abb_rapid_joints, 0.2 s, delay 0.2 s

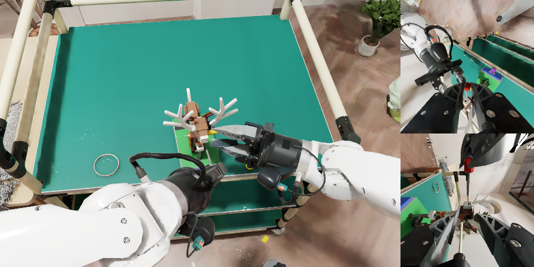R joints -11 -40 -30 -79 -24 -29 -46, 497 -57 189, 38 93 1, 4 -3 100, 43. L joints -1 -46 15 -125 22 24 -39, 414 -39 200, 55 -49 -68, -17 72 -67, 12. Camera 179 6 746, 51 -5 -86, -9 -100 1
T_ROB_R: MoveAbsJ [-11.2,-40.5,-29.8,-79.4,-24.0,-28.9,-45.7], vmax, fine, tool0;
T_ROB_R: g_MoveTo 43.0;
T_ROB_L: MoveAbsJ [-1.0,-45.5,14.6,-125.4,22.0,24.2,-39.4], vmax, fine, tool0;
T_ROB_L: g_MoveTo 11.9;

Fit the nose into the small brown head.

T_ROB_R: g_MoveTo 43.2;
T_ROB_L: MoveAbsJ [-0.1,-44.5,14.8,-124.2,23.3,21.7,-36.2], vmax, fine, tool0;
T_ROB_L: g_MoveTo 0.0;
